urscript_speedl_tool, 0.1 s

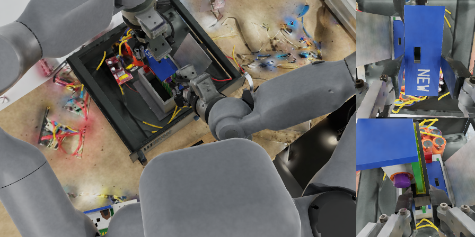R -12 1102 429, -42 71 57, 81 0 59, 20. L -58 1025 459, 14 98 -12, -81 4 -59, 41. Camera 1293, 0 96 28, 100 0 0

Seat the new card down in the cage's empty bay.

speedl(in_tool([-0.002, 0.004, 0.000, 0.00, 0.00, 0.00]), a=5) # right
rq_move(255) # right
speedl(in_tool([0.004, 0.003, -0.028, 0.00, 0.00, 0.00]), a=5) # left
rq_move(255) # left
